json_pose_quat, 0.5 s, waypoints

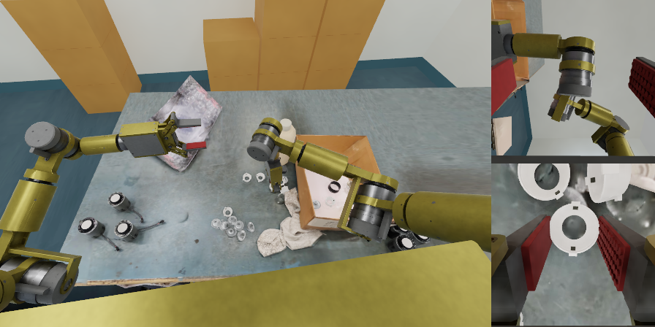R 470 -185 32, 2 -14 -99, -100 -8 -1, 35. L 478 49 360, 0 -100 1, 1 1 100, 81. Base. Head -8 55. Camera 64 -8 794, 57 -8 -82, -14 -99 1
{"right": {"position": [0.470, -0.185, 0.032], "rotation": [0.046, 0.734, -0.675, 0.056], "gripper": 0.035}, "left": {"position": [0.478, 0.049, 0.360], "rotation": [0.710, 0.704, 0.003, -0.002], "gripper": 0.081}, "base": [0.000, 0.000, 0.000], "head": [-0.137, 0.957]}

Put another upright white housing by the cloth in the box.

{"right": {"position": [0.467, -0.195, 0.125], "rotation": [0.052, 0.710, -0.701, 0.052], "gripper": 0.024}, "left": {"rotation": [0.710, 0.704, 0.003, -0.001]}, "head": [-0.136, 0.955]}
